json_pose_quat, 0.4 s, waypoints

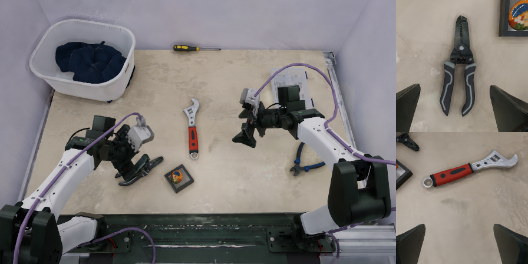R 320 -125 140, 25 84 -48, 96 -28 0, 87. L 229 209 80, 32 -49 -81, -84 -55 0, 88. Camera -162 15 962, 49 -1 -87, -1 -100 1
{"right": {"position": [0.320, -0.125, 0.140], "rotation": [0.307, -0.689, -0.515, -0.408], "gripper": 0.087}, "left": {"position": [0.229, 0.209, 0.080], "rotation": [0.147, 0.837, -0.451, 0.271], "gripper": 0.088}}

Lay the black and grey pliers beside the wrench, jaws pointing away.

{"right": {"position": [0.319, -0.150, 0.136], "rotation": [0.302, -0.700, -0.492, -0.420], "gripper": 0.088}, "left": {"position": [0.226, 0.208, 0.079], "rotation": [0.149, 0.834, -0.461, 0.264]}}
